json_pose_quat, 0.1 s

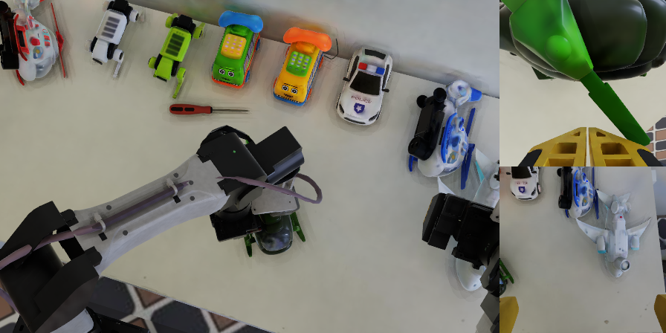R 272 -274 324, 48 0 -88, -2 -100 -2, 94. L 239 44 106, -3 3 -100, -85 -52 1, 0. Camera 42 -46 1061, 28 9 -95, 29 -96 0
{"right": {"position": [0.272, -0.274, 0.324], "rotation": [0.004, -0.968, 0.013, -0.249], "gripper": 0.094}, "left": {"position": [0.239, 0.044, 0.106], "rotation": [0.005, -0.873, 0.488, 0.019], "gripper": 0.000}}

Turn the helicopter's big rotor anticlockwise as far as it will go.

{"right": {"position": [0.272, -0.274, 0.325]}, "left": {"position": [0.220, 0.022, 0.104], "rotation": [0.001, -0.880, 0.476, 0.011]}}
